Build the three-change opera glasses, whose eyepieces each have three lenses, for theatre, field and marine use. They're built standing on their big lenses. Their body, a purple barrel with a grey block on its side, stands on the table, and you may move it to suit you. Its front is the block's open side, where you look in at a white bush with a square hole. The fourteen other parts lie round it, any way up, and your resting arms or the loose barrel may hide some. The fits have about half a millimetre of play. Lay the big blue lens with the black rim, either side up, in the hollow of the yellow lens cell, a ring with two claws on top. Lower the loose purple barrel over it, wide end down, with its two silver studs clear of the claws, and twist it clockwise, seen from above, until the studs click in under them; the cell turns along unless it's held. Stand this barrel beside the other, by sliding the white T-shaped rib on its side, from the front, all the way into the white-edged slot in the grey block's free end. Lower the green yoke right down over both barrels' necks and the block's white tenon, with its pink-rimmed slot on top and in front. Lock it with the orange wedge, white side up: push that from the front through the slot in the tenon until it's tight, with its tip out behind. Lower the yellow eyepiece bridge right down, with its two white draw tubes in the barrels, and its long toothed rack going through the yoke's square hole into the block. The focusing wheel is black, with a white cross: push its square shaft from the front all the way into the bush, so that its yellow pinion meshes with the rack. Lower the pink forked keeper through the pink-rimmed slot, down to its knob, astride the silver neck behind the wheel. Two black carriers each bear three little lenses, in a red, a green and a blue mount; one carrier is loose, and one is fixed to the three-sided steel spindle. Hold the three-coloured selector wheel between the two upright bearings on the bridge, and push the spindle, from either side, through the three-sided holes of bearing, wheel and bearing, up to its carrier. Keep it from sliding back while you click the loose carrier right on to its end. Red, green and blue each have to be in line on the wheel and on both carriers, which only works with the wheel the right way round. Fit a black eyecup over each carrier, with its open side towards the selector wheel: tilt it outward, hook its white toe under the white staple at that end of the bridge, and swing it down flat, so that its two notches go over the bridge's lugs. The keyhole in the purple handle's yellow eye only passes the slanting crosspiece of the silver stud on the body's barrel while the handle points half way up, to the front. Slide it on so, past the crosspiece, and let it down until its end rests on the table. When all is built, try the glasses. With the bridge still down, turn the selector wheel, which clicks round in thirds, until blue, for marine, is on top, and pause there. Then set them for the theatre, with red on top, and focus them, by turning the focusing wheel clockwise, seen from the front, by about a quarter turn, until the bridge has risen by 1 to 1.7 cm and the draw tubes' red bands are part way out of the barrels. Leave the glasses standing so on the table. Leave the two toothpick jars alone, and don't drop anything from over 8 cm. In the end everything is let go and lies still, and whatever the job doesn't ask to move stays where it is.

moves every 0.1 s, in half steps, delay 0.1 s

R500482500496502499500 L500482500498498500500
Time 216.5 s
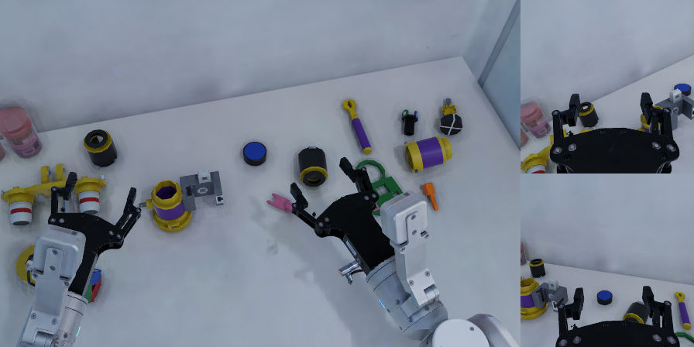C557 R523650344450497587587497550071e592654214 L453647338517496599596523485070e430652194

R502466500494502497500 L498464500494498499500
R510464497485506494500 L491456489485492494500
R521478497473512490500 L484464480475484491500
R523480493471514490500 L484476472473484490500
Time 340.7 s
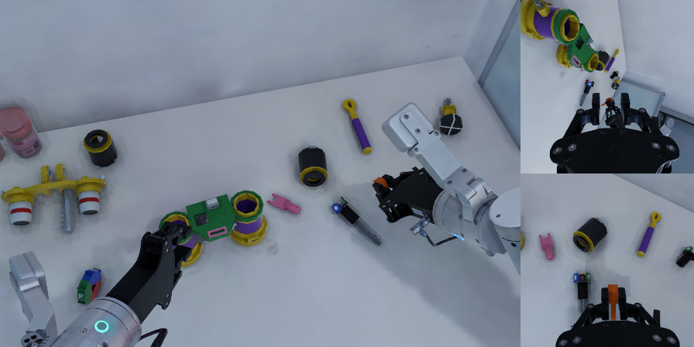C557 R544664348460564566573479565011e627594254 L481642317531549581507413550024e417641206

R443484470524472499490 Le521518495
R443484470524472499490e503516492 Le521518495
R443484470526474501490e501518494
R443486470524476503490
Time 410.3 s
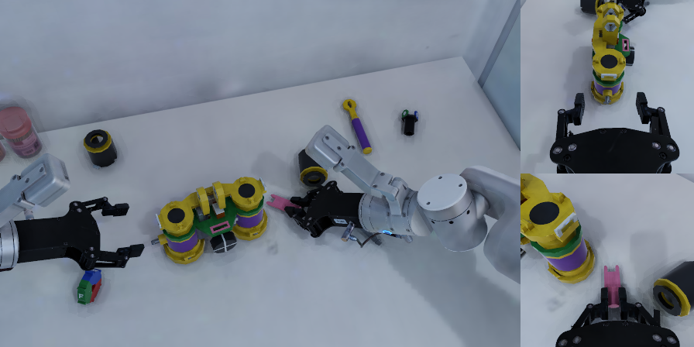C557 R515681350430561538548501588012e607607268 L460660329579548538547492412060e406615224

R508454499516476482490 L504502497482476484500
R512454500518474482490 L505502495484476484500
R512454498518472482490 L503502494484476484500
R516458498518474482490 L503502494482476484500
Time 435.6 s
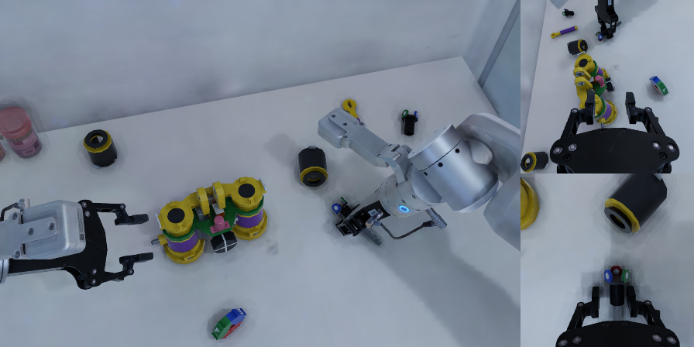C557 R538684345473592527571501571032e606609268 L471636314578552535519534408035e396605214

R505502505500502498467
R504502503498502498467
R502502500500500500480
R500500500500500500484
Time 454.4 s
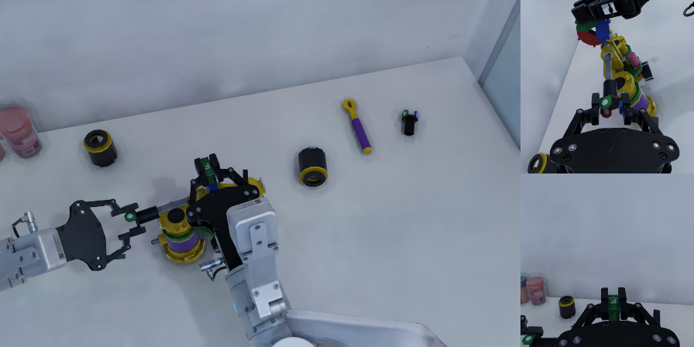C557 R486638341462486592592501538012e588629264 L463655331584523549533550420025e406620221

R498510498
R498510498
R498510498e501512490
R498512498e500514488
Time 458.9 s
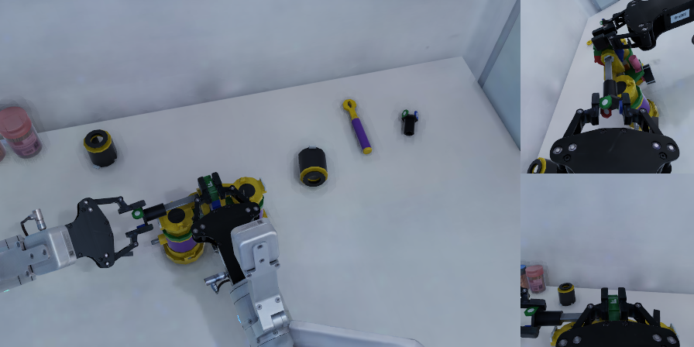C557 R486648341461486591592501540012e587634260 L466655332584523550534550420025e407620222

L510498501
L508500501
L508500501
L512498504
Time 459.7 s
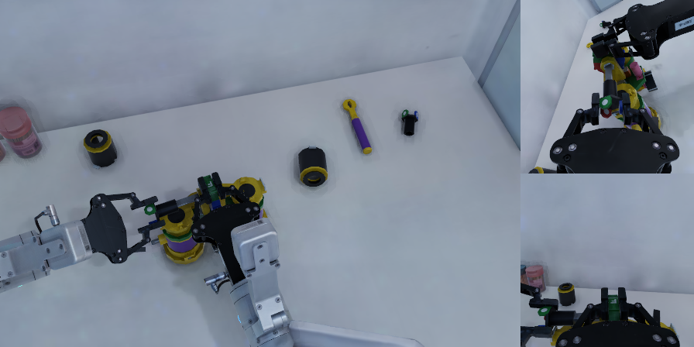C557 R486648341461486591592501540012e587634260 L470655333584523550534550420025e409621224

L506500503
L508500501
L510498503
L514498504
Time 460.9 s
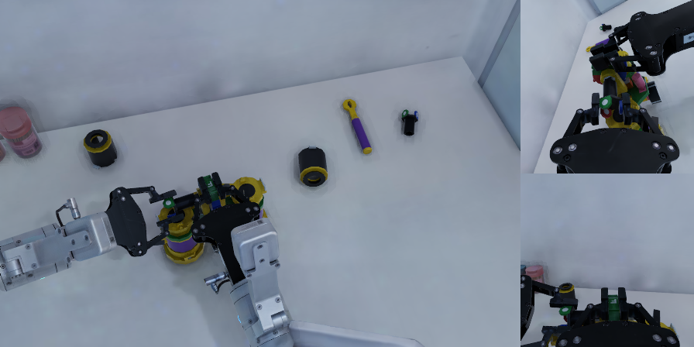C557 R486648341461486591592501540012e587634260 L476655336584523550534550420025e411622226

L508500503
L508500503
L504498501
hold
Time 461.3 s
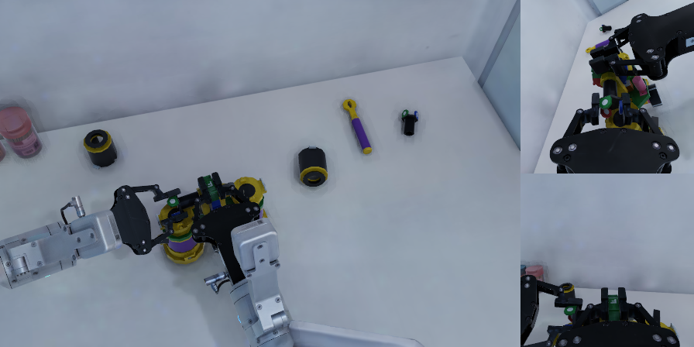C557 R486648341461486591592501540012e587634260 L477655336584523550534550420025e411622227

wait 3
R500500500500498500516
R500500500500498500516
R500500502500500500513
hold
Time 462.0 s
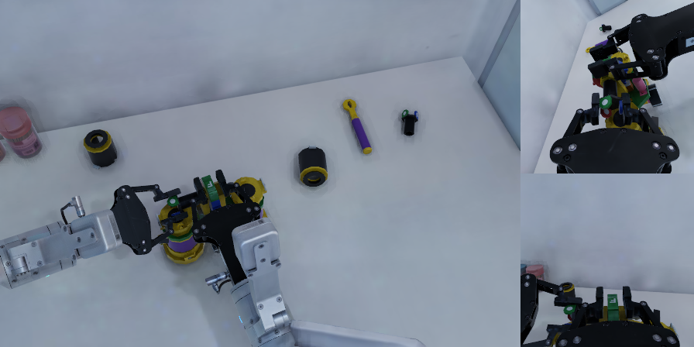C557 R486648341460487591592501540026e588634260 L477655336584523550533550420025e411622227

hold
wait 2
R506486485
R514472470
R540470473496506499500
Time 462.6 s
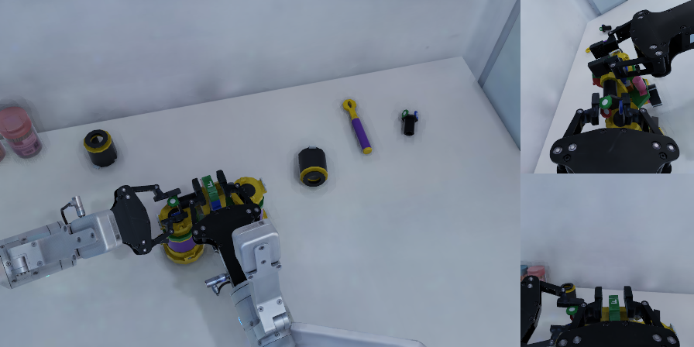C557 R487645338460486591592501540026e590633260 L477655336584523550533550420025e411622227

R563476484492510499500
R549484492494508499500
R549502514494508499500e531502482
R557518530490510499500e529504480
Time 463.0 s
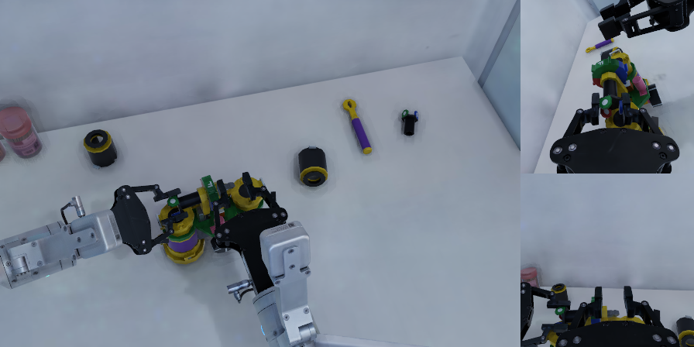C557 R498642338467492594594503534026e598632258 L477655336584523550533550420025e411622227

R568524537488512496500
R541514524494508497500
R541512526494508499500
R552520533490510499500
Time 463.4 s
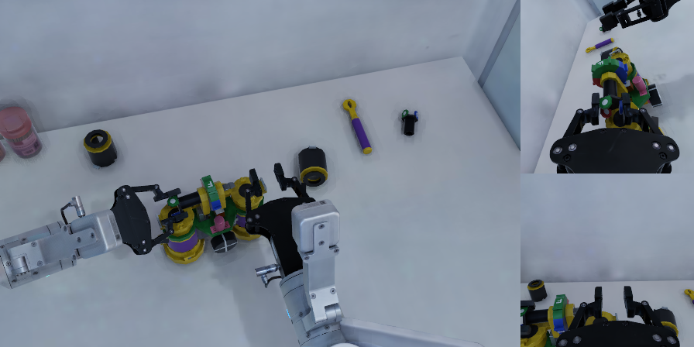C557 R508646344473499596596504527026e602631256 L477655336584523550533550420025e411622227

R563522543492512497500
R541514528496508497500e511502489
R543514528494508497500e511504489
R552524533490510499500
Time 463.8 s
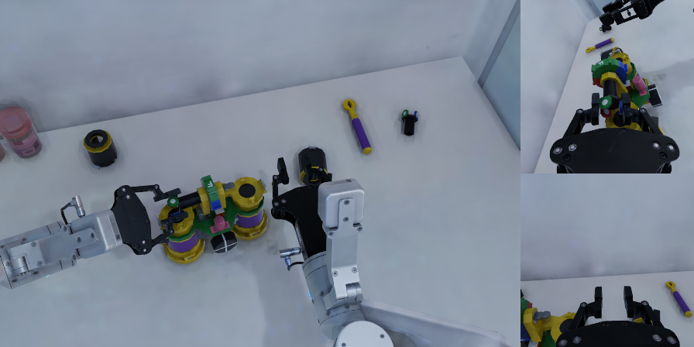C557 R516649349478503597597504522026e604630255 L477655336584523550533550420025e411622227

R565526541490512497500
R543514526494508497500
R543512528494508497505
R552518535492510499505
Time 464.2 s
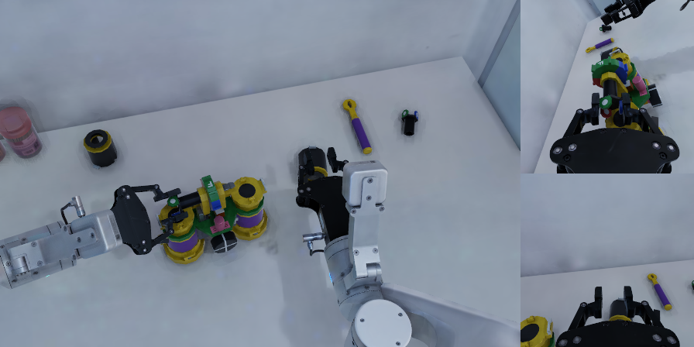C557 R525654355484510598599504516028e606630254 L477655336584523550533550420025e411622227

R565520543492512497500
R541512528494508497500
R541512528494508497500
R552518535492510499500
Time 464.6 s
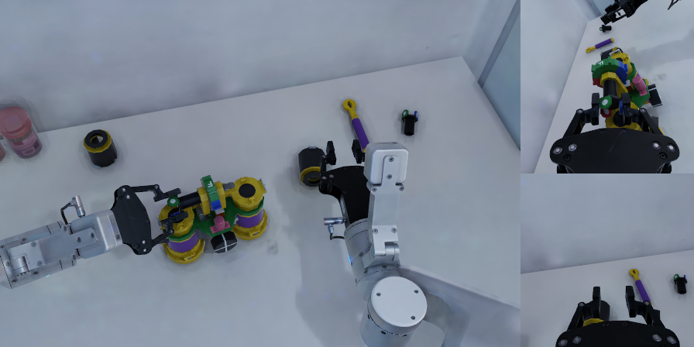C557 R536658363491516598600504508030e607628254 L477655336584523550533550420025e411622227

R565520543490512499500
R543510528494508497500
R543510528496508497500e498504498
R552518535492510499500e496506497
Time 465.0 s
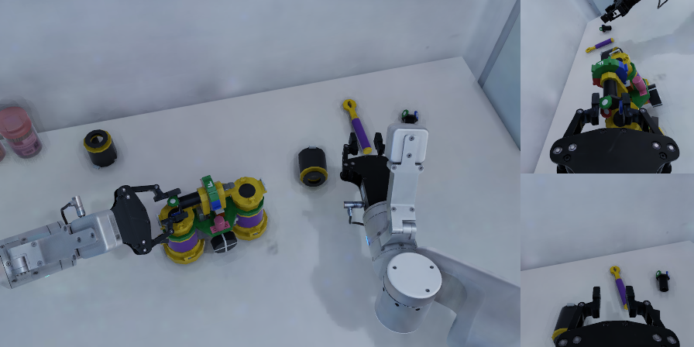C557 R546661369498521598600503501030e608628255 L477655336584523550533550420025e411622227

R563526541490512499500
R537514525494508499500
R537514527494508497500
R546520534490510499500
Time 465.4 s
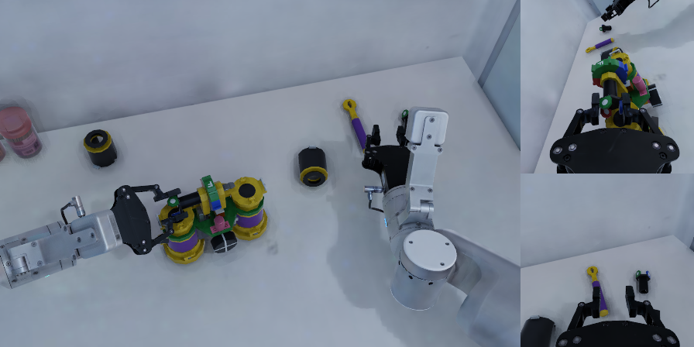C557 R555666375504527596600502495030e607628256 L477655336584523550533550420025e411622227

R557522540490512499500
R535510529496508499500
R525514523496506499500
R521518523494506499500
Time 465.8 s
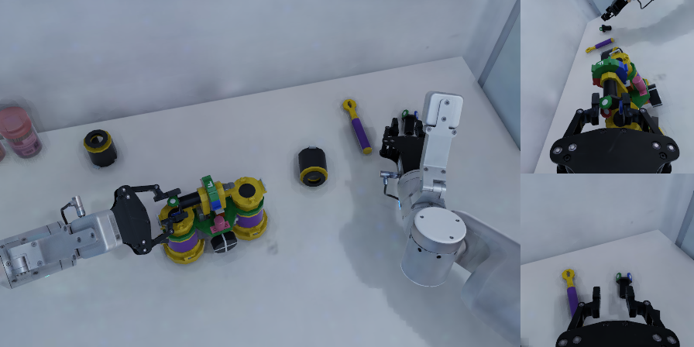C557 R563670381510532594599501489030e604627258 L477655336584523550533550420025e411622227

R525516523494506497500
R517512520
R512508514498504500500
R509510511
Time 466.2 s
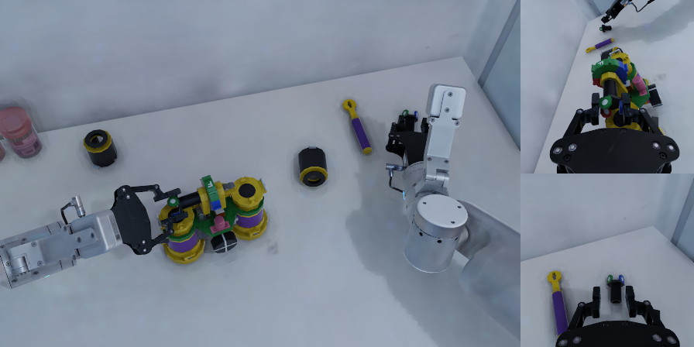C557 R566672384513534593599500486030e602627259 L477655336584523550533550420025e411622227

R503510510
R505510509498502500500
R503510508
R503510510498502500500
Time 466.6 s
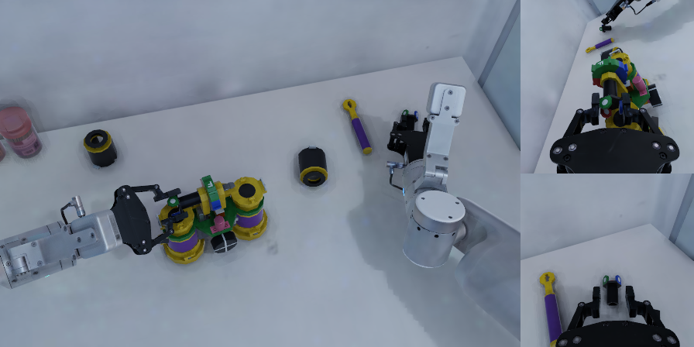C557 R567675387515535592599500484030e600628260 L477655336584523550533550420025e411622227

R503510508
R499504504
hold
hold
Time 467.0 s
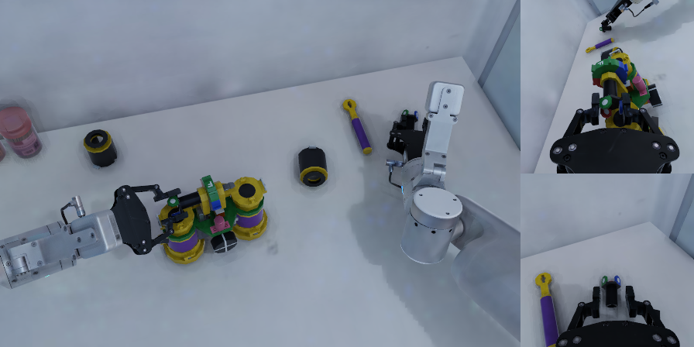C557 R567676387515535592599500484030e598628261 L477655336584523550533550420025e411622227

hold
R501514510
R502524516
R502522514
R502516512
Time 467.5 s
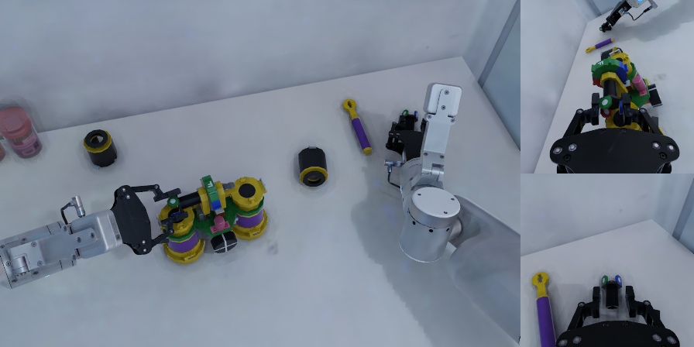C557 R568680390515536592599500484030e595629262 L477655336584523550533550420025e411622227

R501514510
R501512506
R501510506
R501510508
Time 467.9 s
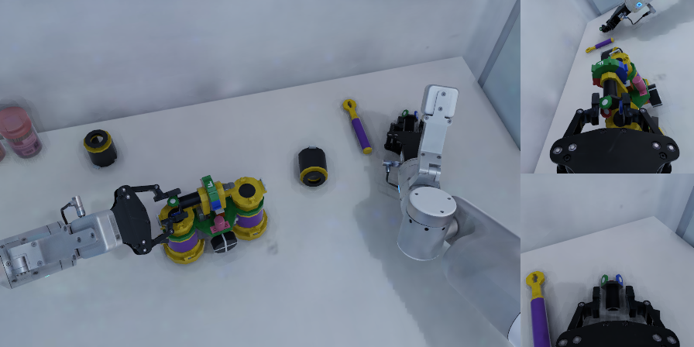C557 R568682391515536592599500484030e592629263 L477655336584523550533550420025e411622227

R501508506
R499506506
R501506506
R499504504500500500469
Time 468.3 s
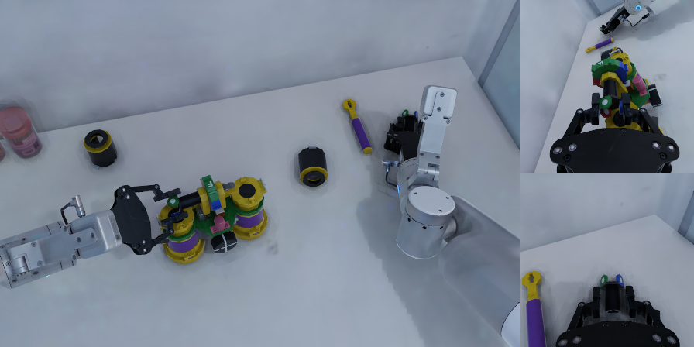C557 R568684393515536592599500484024e590629264 L477655336584523550533550420025e411622227

R500502502500500500469
R500500500500500500482
R500500500500500500484
R500500500500500500484
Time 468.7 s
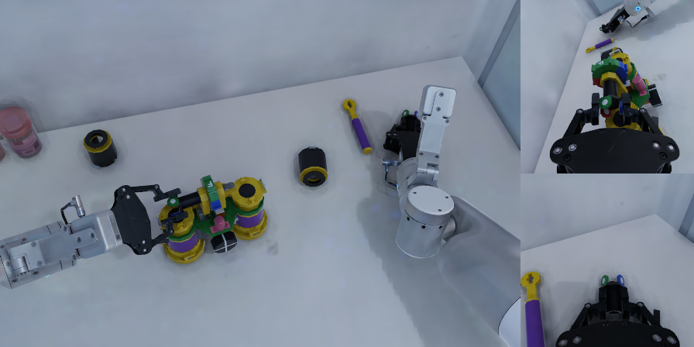C557 R568684393515536592599500484017e591629264 L477655336584523550533550420025e411622227

R500500500500500500484
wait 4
R500480498
R498462498500498500490
R495456475500492500490
R490458450500490500490
R493472449500490500490
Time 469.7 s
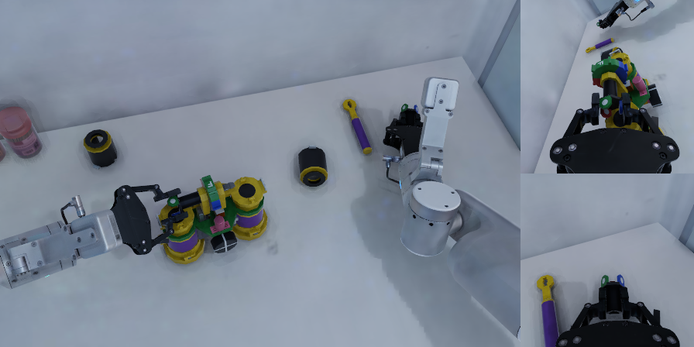C557 R565675387510536593599500490017e600627260 L477655336584523550533550420025e411622227

R489486444500490500490
R488494436500490500490
R483498429498488500490
R494502457498494500490
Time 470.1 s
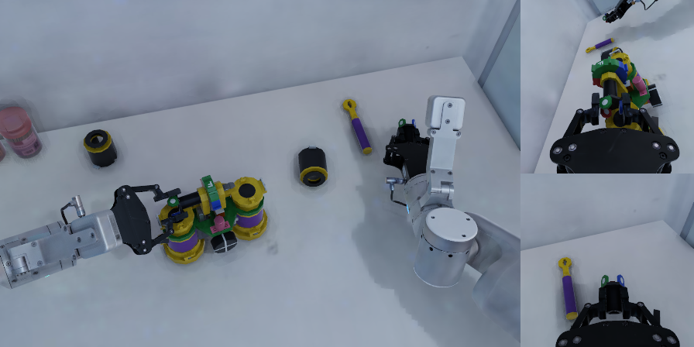C557 R562673376503536593600500497017e609626255 L477655336584523550533550420025e411622227

R492502457500494500490
R486500440500490500490
R481502427498488498490
R494502457498494498490e522502473
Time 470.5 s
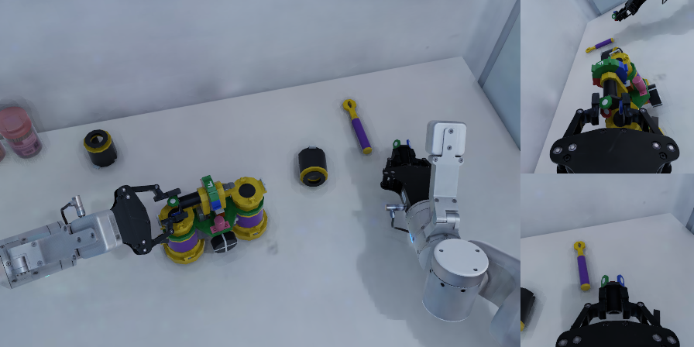C557 R558672364497536593600500503017e616625249 L477655336584523550533550420025e411622227

R492502457500494500490e520502472
R486500440500490502490
R479502427498488500490
R492502457498494498490
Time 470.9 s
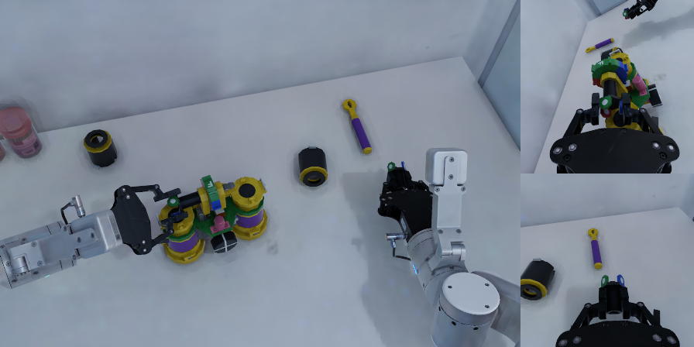C557 R555672354491536593600501509017e620624244 L477655336584523550533550420025e411622227

R490506456498494500490
R487504442500490500490
R485508433500488498490
R494508457498494498490
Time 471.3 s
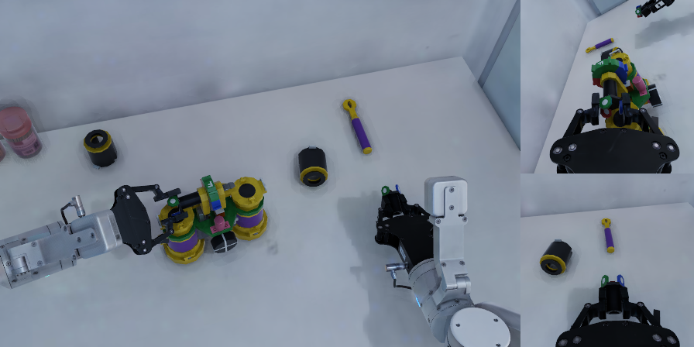C557 R551672343485536592599500516017e624622240 L477655336584523550533550420025e411622227

R494516469498496500490
R494520471500494500490
R494526469498494500490
R497520475498496500490
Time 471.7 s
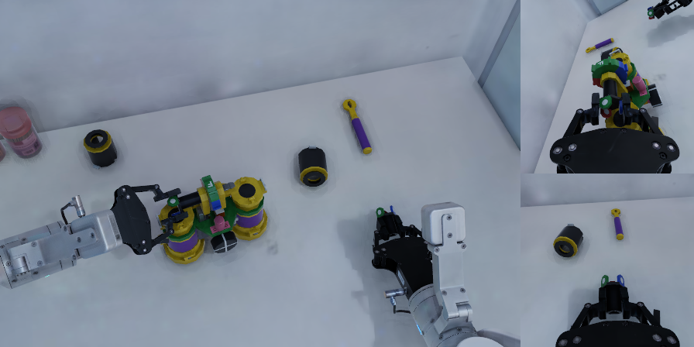C557 R550675338482536592598501519017e626621238 L477655336584523550533550420025e411622227

R498512484
R501514492
R502516498
R500518498
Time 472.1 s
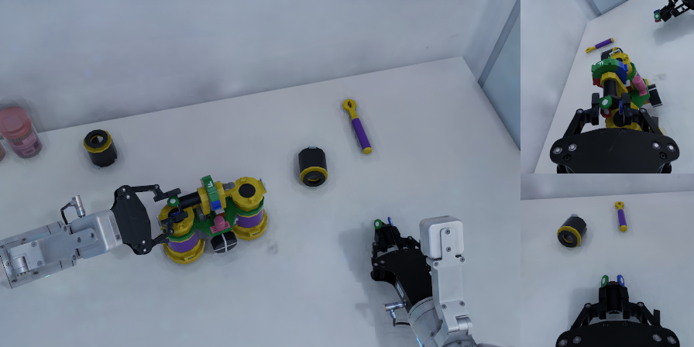C557 R550678336481536591598501520017e626622238 L477655336584523550533550420025e411622227

R498516498500498500490
R498516498
R502516498
R500510498
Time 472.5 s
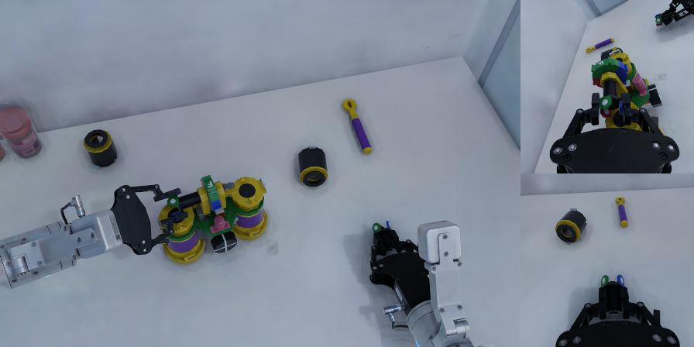C557 R550681336480536591598501521017e625623237 L477655336584523550533550420025e411622227

R500504498
hold
hold
R500504500504498501490
R500508500508496501490
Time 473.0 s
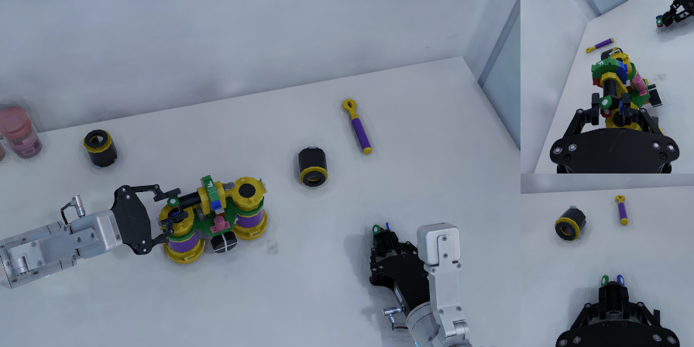C557 R549681336479534592598500522017e625623237 L477655336584523550533550420025e411622227

R500514498
R500514498
R500508500
R500508498
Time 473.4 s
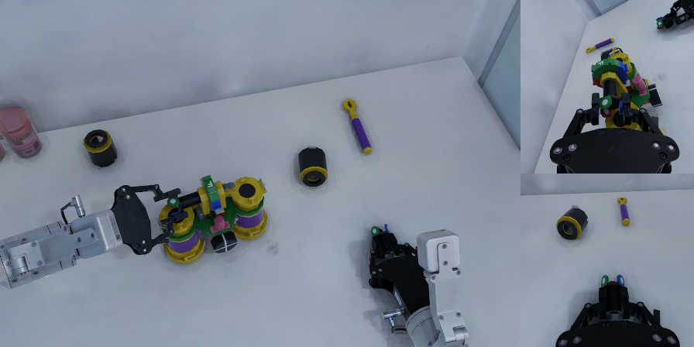C557 R549683336479533592597500522017e625624237 L477655336584523550533550420025e411622227

R500506498
hold
hold
hold
